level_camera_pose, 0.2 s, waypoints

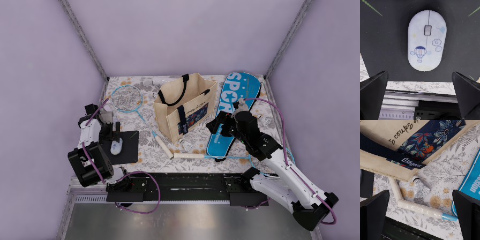R 148 725 396, -42 48 77, 85 52 14, 83. L -402 884 393, -5 97 22, 100 3 7, 83. Camera 976, -2 86 51, 100 3 0
R537681349458548577585552514083 L399721348495597522600503507083

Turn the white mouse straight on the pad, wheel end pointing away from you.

L401716348499596528600500504083
